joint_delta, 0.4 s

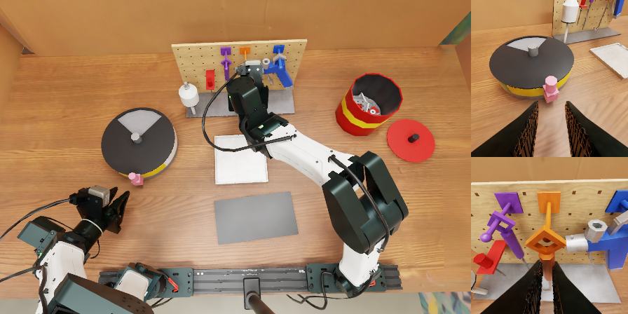R joints 34 116 78 10 29 15, 511 -7 168, 91 2 -41, 2 -100 0, 13. L joints 60 71 24 -26 61 69, 223 337 100, 83 -33 -46, -35 -94 4, 32. Camera 68 26 801, 34 0 -94, -3 -100 -1

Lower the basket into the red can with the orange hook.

R492521514523497490487 L500500500500500500501
